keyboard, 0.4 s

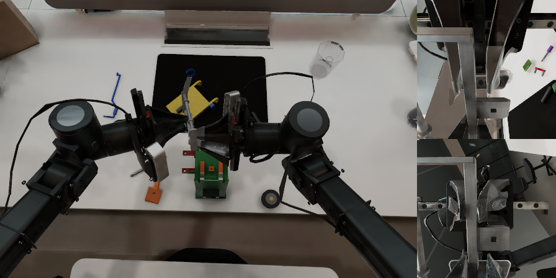R -23 449 169, -100 -1 0, 0 91 -42, 17. L -45 464 211, 94 15 32, 0 91 -41, 7. Camera 756, 0 94 35, 100 0 0

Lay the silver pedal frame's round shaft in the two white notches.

R> d36 r4 L> a12 r10 s26 k4 q1 j1 x7
